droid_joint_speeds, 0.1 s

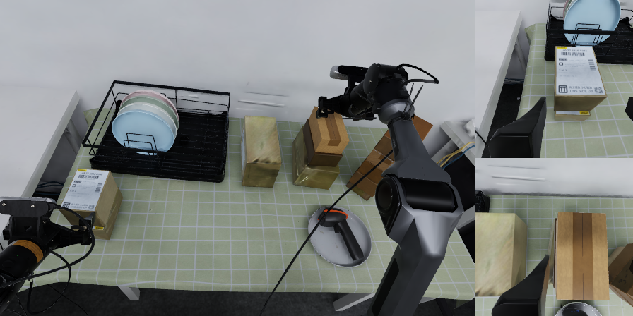R joints -10 120 -117 1 64 -4, 522 -390 257, 47 -5 -88, -11 -99 0, 99. L joints 2 68 -18 31 -13 -30, 303 274 175, 79 -11 -60, -14 -99 0, 99. Camera 0 4 765, 60 -16 -79, -12 -99 11

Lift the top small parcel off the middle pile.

[0.01, 0.05, 0.16, 0.00, -0.22, -0.01, 0.00, 0.00, 0.00, 0.00, 0.00, 0.00, 0.00, 0.00]
